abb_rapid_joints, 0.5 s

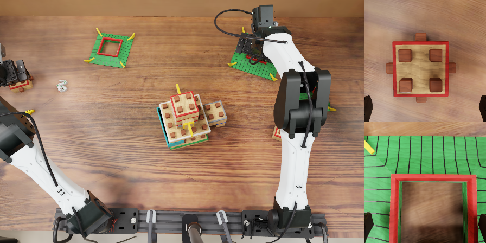R joints 5 141 115 -38 12 22, 579 -239 32, 45 -17 -87, -35 -94 0, 94. L joints 40 138 122 -54 8 19, 432 588 73, 35 11 -93, 34 -94 2, 94. Camera -7 14 837, 36 2 -93, 2 -100 -1
T_ROB_R: MoveAbsJ [5.3,140.6,114.9,-37.6,12.3,21.7], vmax, fine, tool0;
T_ROB_R: g_MoveTo 93.5;
T_ROB_L: MoveAbsJ [39.6,138.4,122.2,-54.5,7.7,19.4], vmax, fine, tool0;
T_ROB_L: g_MoveTo 94.2;

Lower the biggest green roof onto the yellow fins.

T_ROB_R: MoveAbsJ [4.5,142.0,115.9,-36.8,11.9,20.9], vmax, fine, tool0;
T_ROB_R: g_MoveTo 94.8;
T_ROB_L: g_MoveTo 94.8;
